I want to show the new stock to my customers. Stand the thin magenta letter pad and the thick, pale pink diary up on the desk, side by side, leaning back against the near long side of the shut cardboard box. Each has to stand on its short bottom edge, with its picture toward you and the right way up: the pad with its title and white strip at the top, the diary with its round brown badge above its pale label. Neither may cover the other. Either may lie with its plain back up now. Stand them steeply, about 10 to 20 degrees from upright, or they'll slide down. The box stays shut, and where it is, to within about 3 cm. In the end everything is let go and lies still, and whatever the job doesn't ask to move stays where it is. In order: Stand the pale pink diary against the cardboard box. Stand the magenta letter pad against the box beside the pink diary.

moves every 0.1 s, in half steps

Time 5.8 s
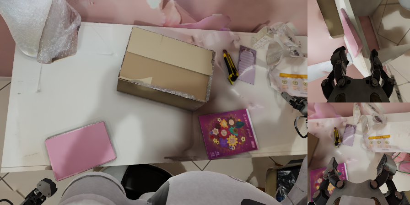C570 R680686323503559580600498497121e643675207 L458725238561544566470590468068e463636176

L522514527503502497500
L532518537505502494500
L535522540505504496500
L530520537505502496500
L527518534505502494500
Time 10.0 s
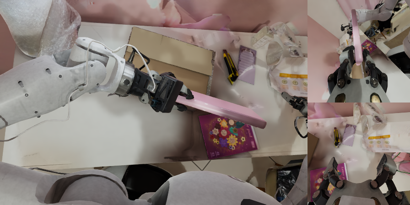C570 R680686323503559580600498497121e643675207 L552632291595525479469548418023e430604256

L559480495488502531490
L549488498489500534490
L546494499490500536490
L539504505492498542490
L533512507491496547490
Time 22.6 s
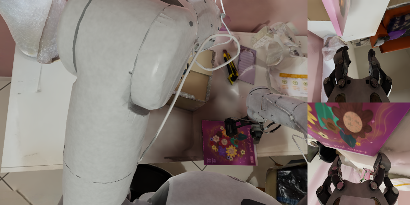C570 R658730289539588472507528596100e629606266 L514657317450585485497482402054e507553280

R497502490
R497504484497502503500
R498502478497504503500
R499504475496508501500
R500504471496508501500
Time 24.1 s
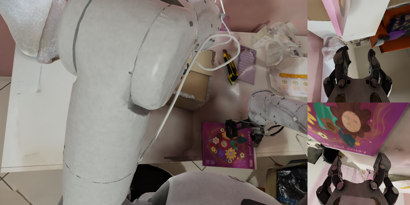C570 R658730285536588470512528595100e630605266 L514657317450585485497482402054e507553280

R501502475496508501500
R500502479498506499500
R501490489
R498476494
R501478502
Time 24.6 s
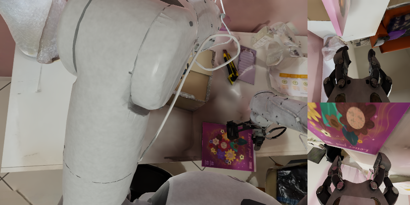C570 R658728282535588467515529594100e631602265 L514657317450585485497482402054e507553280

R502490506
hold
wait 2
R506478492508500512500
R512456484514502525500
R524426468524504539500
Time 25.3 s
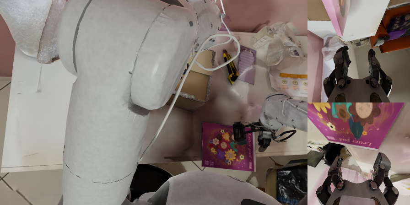C570 R660722280524594474511524596100e639593259 L514657317450585485497482402054e507553280

R526414461533504549500
R527416450536506550500
R525428449539506549500
R521444444543504548460e618466321
R520456442545502547460e602494316
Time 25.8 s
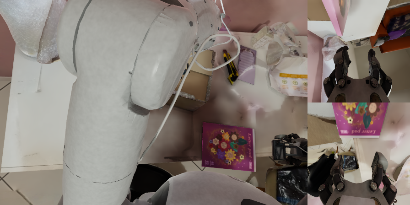C570 R666705267481598507507494600078e668575225 L514657317450585485497482402054e507553280

R514476442551498545465
R516488441554496540484
R509510439554492534494
R509524447554488528500
R502542451554480520500
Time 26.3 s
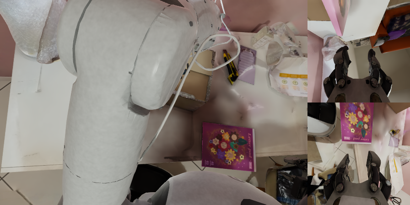C570 R668705254449572546504448585053e681589194 L514657317450585485497482402054e507553280

R500556458556476513500
R495560468550476508500e512642415
R494556481547476503500
R494542502543478498500
R497538509536482496500
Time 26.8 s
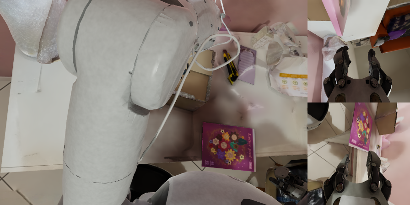C570 R665719247433549556488418557053e681622176 L514657317450585485497482402054e507553280

R491540517542474494500
R488546524551468489500
R491538532545472489500
R493528533535478490500
R499514523519488494500
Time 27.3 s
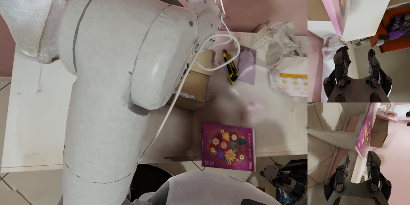C570 R662728250422536552471407521053e672649177 L514657317450585485497482402054e507553280

R500504513506498500500
R501500504
hold
hold
hold
R486504510
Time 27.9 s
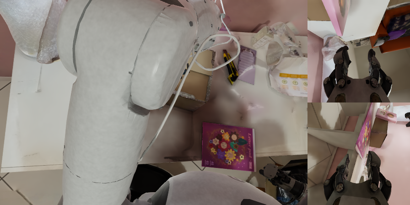C570 R661729251422535552471406520053e671651179 L514657317450585485497482402054e507553280

R472512519503500503500
R458516527504500505500
R457518530504500505500
R460514528504500505500
R464514525504500505500
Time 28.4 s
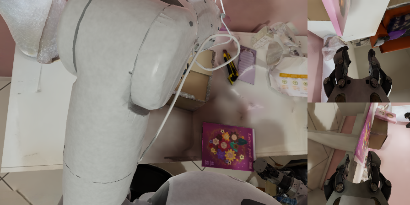C570 R652732258421531553474405517053e668656181 L514657317450585485497482402054e507553280

R481510514501500504460
R493504506501500502460
R502500501500500500460
R500500500500500500479
R501502498498500499489
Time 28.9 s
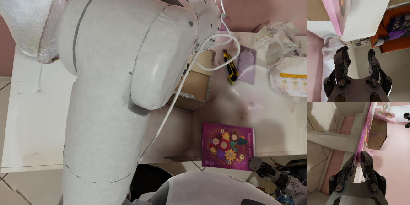C570 R650733259421529553476404516012e667657182 L514657317450585485497482402054e507553280

R501504498498500499489
R501504498498500499489
R501504498
R501504498
R501504496
R501504496
R501504496
R501504498
R501504498
R501504496
R501470496
R501438496
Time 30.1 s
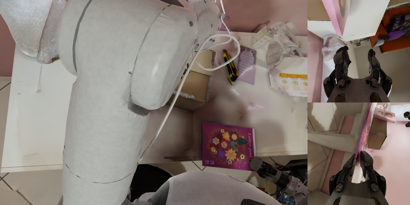C570 R650729259421530554476405517010e669653180 L514657317450585485497482402054e507553280

R501410498
R499402496500498500493
R494398502502492491495
R489402505501486483500
R479390514503472474500
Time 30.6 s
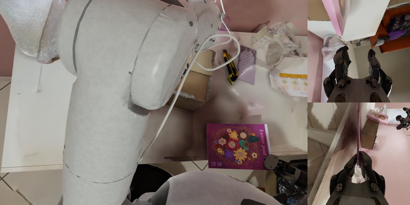C570 R650705260421537549466407515004e679629175 L514657317450585485497482402054e507553280

R473380521505462467500
R461370530511450466497
R450370529513442467497
R451390533517448474497
R458412533517456480497
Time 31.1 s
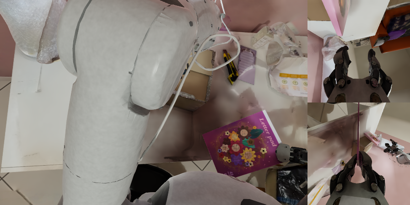C570 R642678266420557519440421487004e683610183 L514657317450585485497482402054e507553280

R442422538519448486497e504368620
R423434535515432479497e490366649
R411450539517430480497
R408460550522432481497
R398480564526434482497
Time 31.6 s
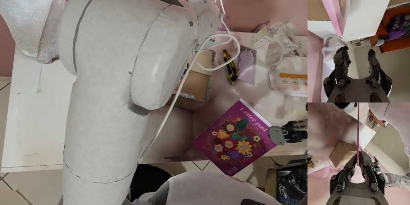C570 R624664278430570488448438441004e678586214 L514657317450585485497482402054e507553280

R389494577531436485497
R386514586533444486497e443512623
R386528594534452488497e442532613
R389540597533464492497
R395548598536472494497
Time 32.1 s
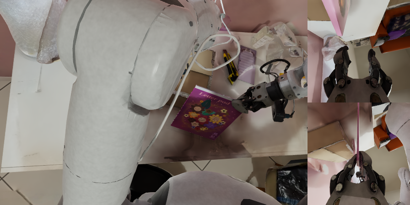C570 R599670302447584487473468409004e663588242 L514657317450585485497482402054e507553280

R417544579528482496497
R433534562520488498497
R463518532510494499497
R481504508
R493498498
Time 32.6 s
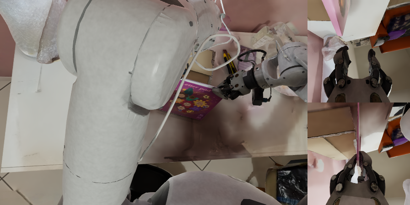C570 R590677313450586494478481404004e656593252 L514657317450585485497482402054e507553280

R493496498
R493496496
R493496496
R493498496
R496498499
hold
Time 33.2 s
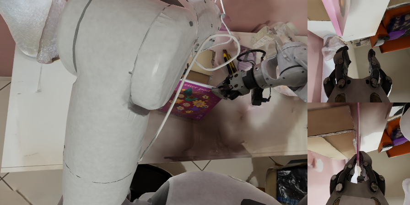C570 R589676312450586493479480404004e656593252 L514657317450585485497482402054e507553280

hold
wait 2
R497506503501500502497
R495510504
R496514501501498502497
R498514501
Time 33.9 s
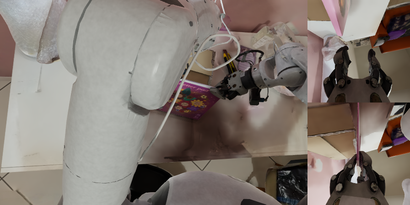C570 R588678313448585494480481404004e655594252 L514657317450585485497482402054e507553280

R500516500
R500512500
R500512500
R501514502e491494505
R501512502e489490505
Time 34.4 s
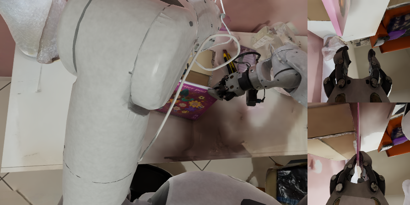C570 R587681313447585493480480404004e655596253 L514657317450585485497482402054e507553280

R506512500
R504514501
R504514499
R500500500500500500497
R500500500
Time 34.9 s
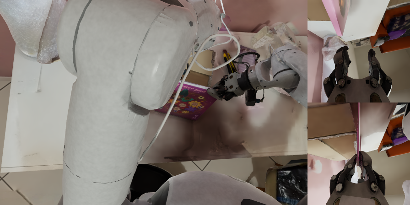C570 R587681313447585494480481404004e654595254 L514657317450585485497482402054e507553280

hold
hold
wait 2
R502502506500500500535
R503504510500500500535
R503506512500500500527
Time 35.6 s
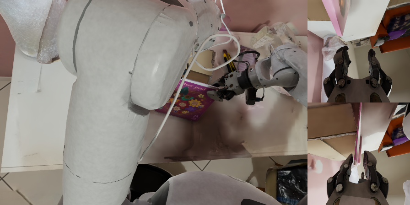C570 R587682315447585494480481404034e653595254 L514657317450585485497482402054e507553280

R503506510500500500508
R519478507
R533450505e504464486
R551424510e508452479
R558416512
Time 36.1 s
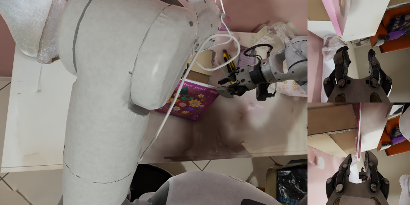C570 R594671316447584493481480404038e654591252 L514657317450585485497482402054e507553280

R553426511
R545438510
R524466505
R503488503
hold
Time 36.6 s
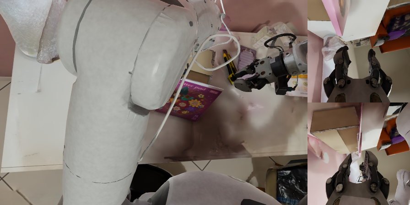C570 R601661318447585494480481404038e658589248 L514657317450585485497482402054e507553280

hold
hold
hold
hold
hold
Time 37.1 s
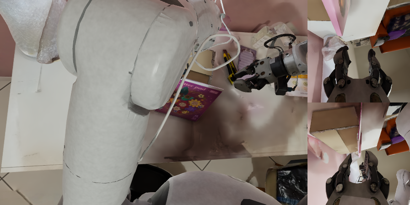C570 R601661317447585494480481404038e658590248 L514657317450585485497482402054e507553280

hold
hold
hold
hold
hold
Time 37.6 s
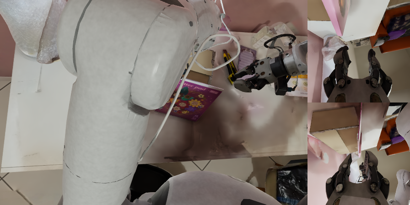C570 R601661317447585494480481404038e658590248 L514657317450585485497482402054e507553280

hold
hold
hold
hold
hold
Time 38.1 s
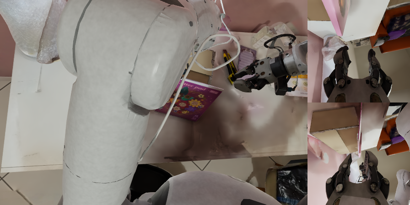C570 R601661317447585494480481404038e658590248 L514657317450585485497482402054e507553280

done
